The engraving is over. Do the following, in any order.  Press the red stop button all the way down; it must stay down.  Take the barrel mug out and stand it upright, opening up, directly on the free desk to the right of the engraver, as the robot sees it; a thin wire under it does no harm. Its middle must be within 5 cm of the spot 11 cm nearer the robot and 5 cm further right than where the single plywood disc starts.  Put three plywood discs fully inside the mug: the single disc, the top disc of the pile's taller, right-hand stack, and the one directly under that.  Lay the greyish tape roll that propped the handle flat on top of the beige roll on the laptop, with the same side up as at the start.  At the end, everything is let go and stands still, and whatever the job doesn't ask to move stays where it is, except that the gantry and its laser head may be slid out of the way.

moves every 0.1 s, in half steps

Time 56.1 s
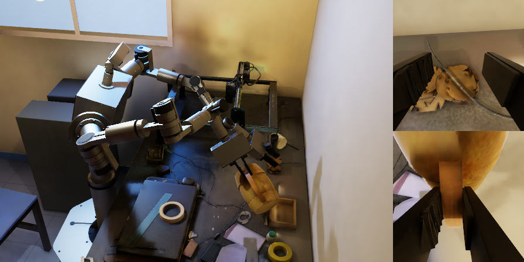C535 R553769554553579470585452523019e481691517 L599806625579559480475500403060e500738696

hold
hold
hold
hold
L502512500
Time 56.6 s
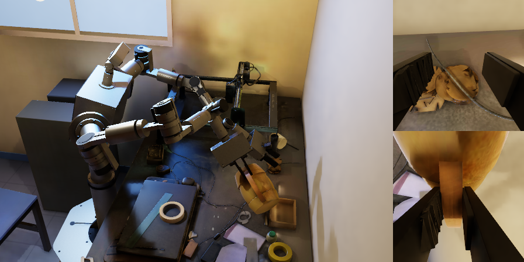C535 R553769554553579470585452523019e481691517 L599807625579559480476499403060e500739695

L502524498
L500528496
L500526496
L500522498
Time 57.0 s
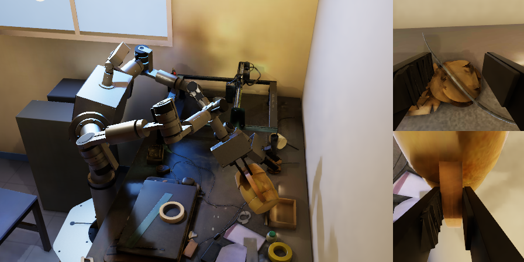C535 R553769554553579470585452523019e481691517 L599812625579559480476499403060e497744692

L500514500
L500510500
L500508500
L498508500
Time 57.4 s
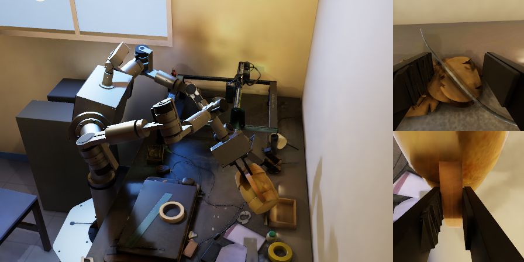C535 R553769554553579470585452523019e481691517 L599814625579559480476500403060e495746691

L500504500500500500495
L500502500500500500495
L500500500500500500494
L500500500500500500494
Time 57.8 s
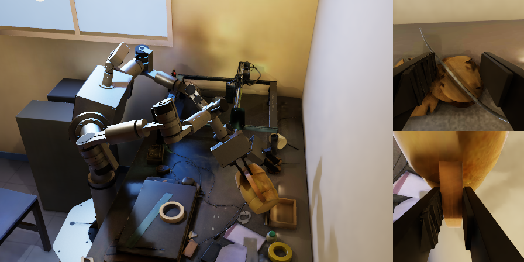C535 R553769554553579470585452523019e481691517 L599814625579559480476500403053e495746690

L500500500500500500494
L500500500500500500494
L500500500500500500494
L500500500500500500495
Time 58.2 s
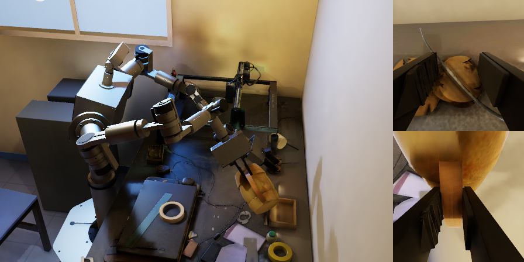C535 R553769554553579470585452523019e481691517 L599814625579559480476500403048e495746690

L500500500500500500495
L500494500500500500507
L500490500
L500482500
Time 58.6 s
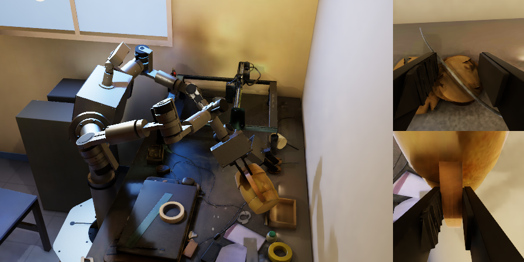C535 R553769554553579470585452523019e481691517 L599814625578559480475500403048e496746691

L500476500
L502474500
L502474500
L500470500
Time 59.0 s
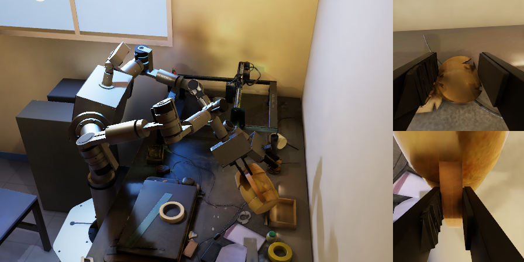C535 R553769554553579470585452523019e481691517 L599808625578559480476500403048e498741693

L500480500
L502492500
hold
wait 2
L491502493502506502500e502496504
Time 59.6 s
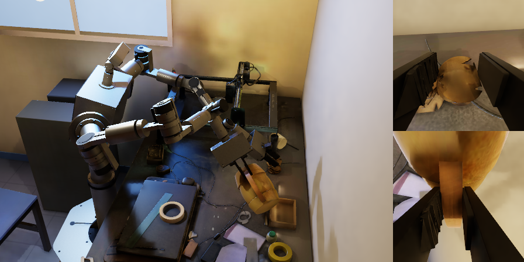C535 R553769554553579470585452523019e481691517 L598807625578559480475500403048e500738695

L467504469508518503500e507490511
L434498440513534505500e514482521
L402480411514550503500e519474532
L383448395514562497500e522470538
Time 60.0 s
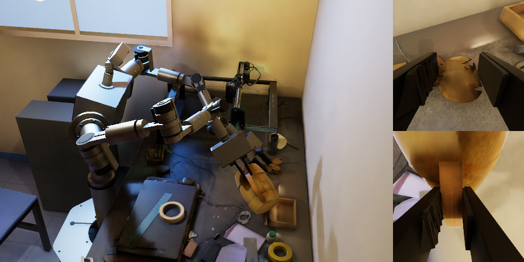C535 R553769554553579470585452523019e481691517 L582804610569563464447509416048e502735699

L368418389509568489500e520468542
L365392397502564484500e518470542
L375382414498558480500e516474539
L399394440496546480500e511478531
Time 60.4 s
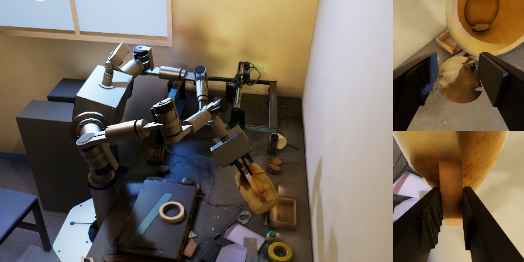C535 R553769554553579470585452523019e481691517 L555783590553557437417520448048e506729707

L438430468497526486500e506486519
L477470488497510494500e503496506
L498494498
hold
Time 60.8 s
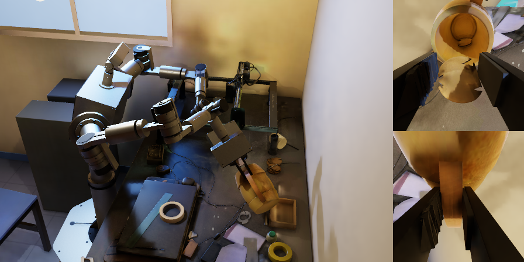C535 R553769554553579470585452523019e481691517 L549776587550553432414523454048e507728709

hold
hold
L505504489
L510508481
L507506485
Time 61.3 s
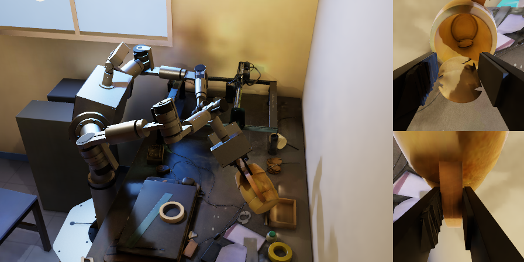C535 R553769554553579470585452523019e481691517 L551777585551553432414523454048e506728707

L509506485
L510510481
L512510477
L512510477
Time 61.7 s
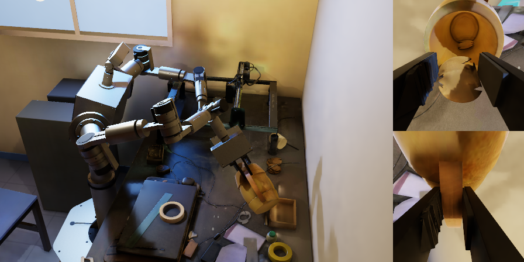C535 R553769554553579470585452523019e481691517 L553779581550553432414523454048e504729702

L508508481
L510508481
L512510477
L510510477
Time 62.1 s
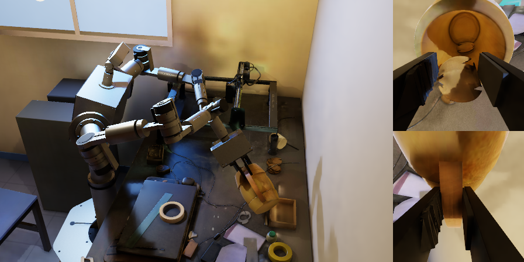C535 R553769554553579470585452523019e481691517 L555781576550553432414523454048e502730697

L510510477
L510508481
L508508481
L510508477
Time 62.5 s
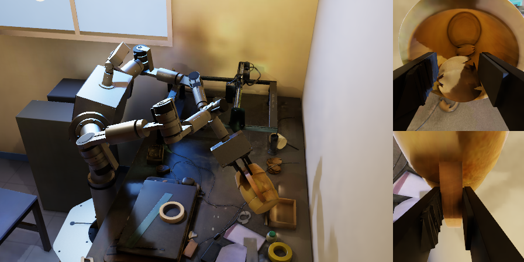C535 R553769554553579470585452523019e481691517 L558783572550553432414523454048e499730691

L507506485
L502502496500498500514
hold
L500500500500500500494
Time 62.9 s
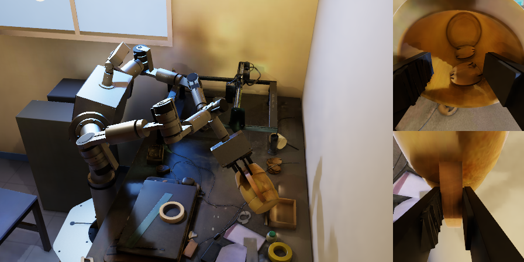C535 R553769554553579470585452523019e481691517 L558783571551553432414523454058e497731689

L500500500500500500494
hold
hold
hold
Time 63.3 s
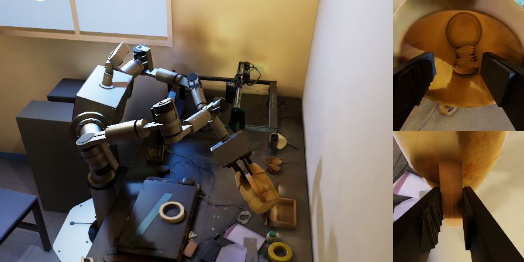C535 R553769554553579470585452523019e481691517 L558783571551553432414523454055e497731689

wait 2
L497500506
L493496513
L492494521
L492492523
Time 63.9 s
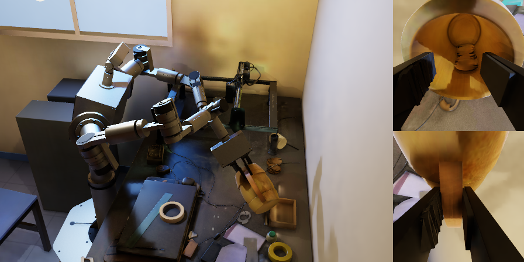C535 R553769554553579470585452523019e481691517 L557782574551553432414524454055e500730693

L492492521
L494494517
L493496515
L493494515
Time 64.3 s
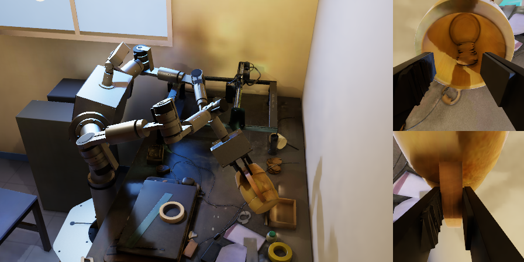C535 R553769554553579470585452523019e481691517 L555780577551553432414524454055e502729698

L497496510
L495490511500500500506
L491484515500500500506
L492482517
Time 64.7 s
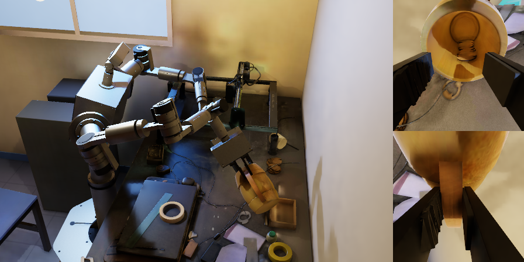C535 R553769554553579470585452523019e481691517 L554779580551553433414524454061e504728701

L492482517500500500511
L492480519500500500511
L494482517
L497490508
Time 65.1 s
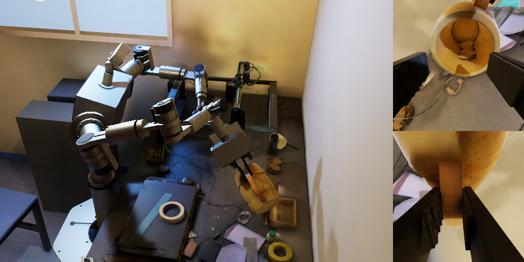C535 R553769554553579470585452523019e481691517 L552776584551553433414524454071e505726705

hold
hold
hold
L501502506500500502500e502500504
L498506522501496510500e506504516
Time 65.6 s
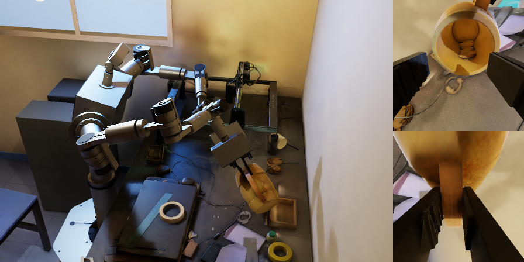C535 R553769554553579470585452523019e481691517 L552775585551554433414522453071e506727707

L494514543502492518500e509512531
L484518562505492526500e513516547
L472522581507492533500e514522561
L453516593508496537500e513526573
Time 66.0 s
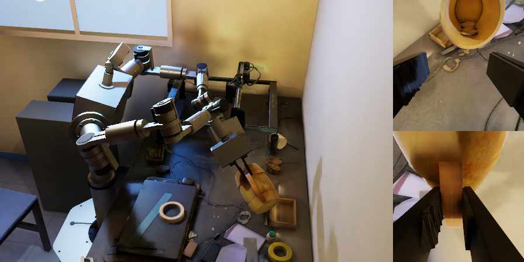C535 R553769554553579470585452523019e481691517 L547779599542567438414507449071e508730717

L434512605510502541500e511528583
L413500615510510541500e505528592
L394484621508520539500e500530599
L383470631507530533500e492530601
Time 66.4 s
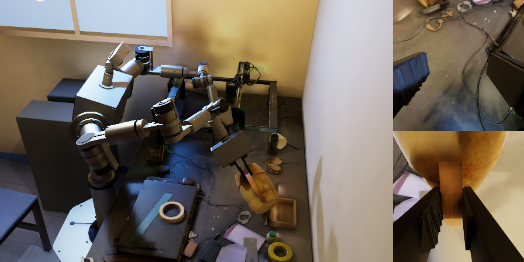C535 R553769554553579470585452523019e481691517 L527778625513580442410485459071e509736736

L375458637507536527500e486526600
L374450642506542519500e480522597
L378450645503546512500e475520593
L386454642503546506500e473516587
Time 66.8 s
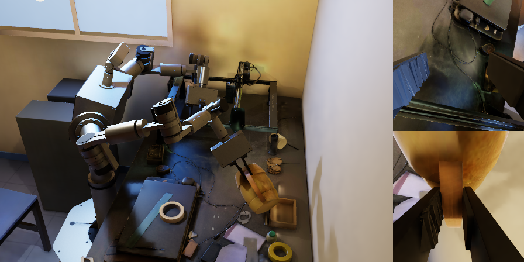C535 R553769554553579470585452523019e481691517 L500769656484583447404475489071e505740756

L399464635502544500500e472512575
L416474621502540496500e472510565
L434482603503534494500e477504551
L453488575503526494500e482502536
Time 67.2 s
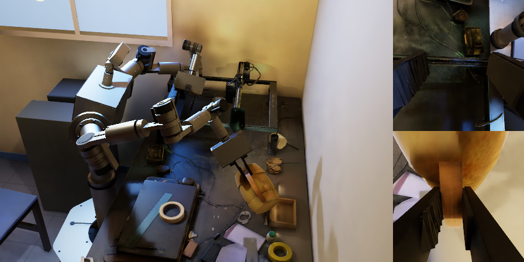C535 R553769554553579470585452523019e481691517 L483764680473585456404478516071e500742768

L472494543502514496500e490502521
L489498515e495502509
hold
hold
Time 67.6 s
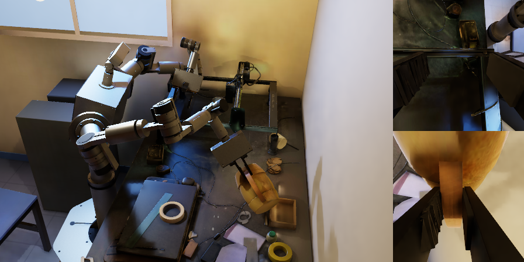C535 R553769554553579470585452523019e481691517 L481764683472586457404479520071e499742771

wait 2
L506508503502500498500e498500502
L524526514507498493500e497498506
L547550529517494488500e493496513
L567574547526492483500e490494517
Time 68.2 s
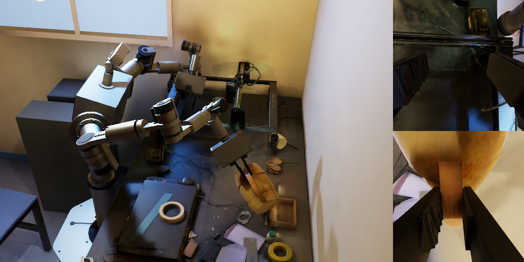C535 R553769554553579470585452523019e481691517 L488771688479591464403484516071e498742773

L580590570534492478500e486494522
L586598596542494476500e485492526
L589598622550496475500e483490526
L587592644556500474500e481490528
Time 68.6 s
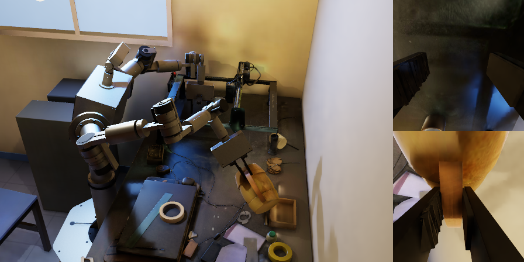C535 R553769554553579470585452523019e481691517 L507791710499600496401499510071e494740778

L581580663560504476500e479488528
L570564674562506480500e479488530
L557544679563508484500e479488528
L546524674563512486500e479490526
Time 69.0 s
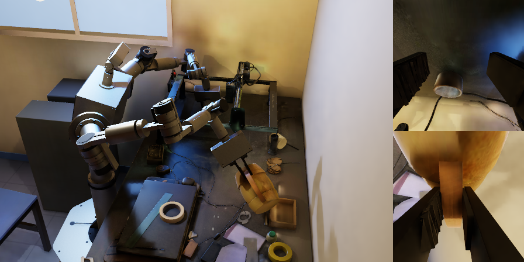C535 R553769554553579470585452523019e481691517 L522803746515590540402509518071e490737783

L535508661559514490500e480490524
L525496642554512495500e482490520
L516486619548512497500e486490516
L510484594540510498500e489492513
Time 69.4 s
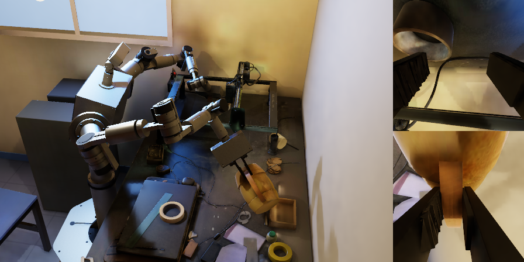C535 R553769554553579470585452523019e481691517 L527802772524571566404505529071e487736787

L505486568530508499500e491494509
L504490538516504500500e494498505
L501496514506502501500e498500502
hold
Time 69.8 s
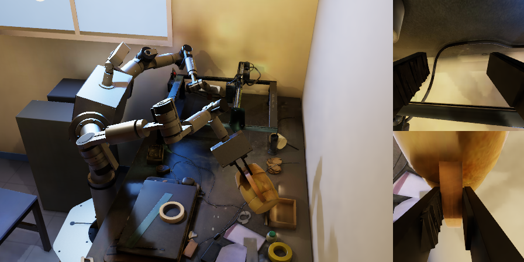C535 R553769554553579470585452523019e481691517 L528800781527561575406501533071e486735789

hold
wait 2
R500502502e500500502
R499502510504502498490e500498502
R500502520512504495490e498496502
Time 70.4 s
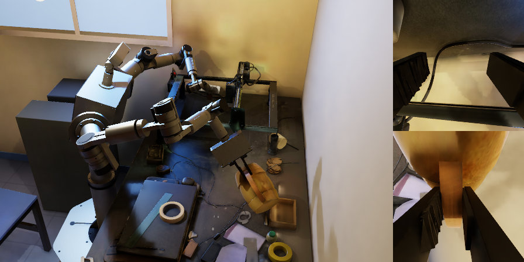C535 R553769555554579471584451521019e481691517 L528800781527561575406500533071e486735789

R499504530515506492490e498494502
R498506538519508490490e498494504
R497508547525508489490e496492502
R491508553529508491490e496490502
